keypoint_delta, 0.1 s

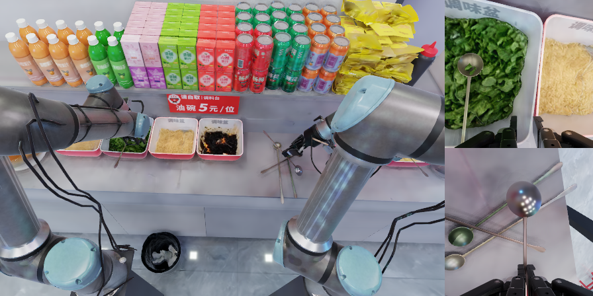R 285 939 608, -61 79 -5, -38 -36 -85, 5. L -310 924 648, 23 97 -3, 97 -23 5, 23. Camera 1052, 2 83 56, 100 -3 0

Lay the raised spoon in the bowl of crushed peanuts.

R493494498477482495490490499 L516498486519492509513501507
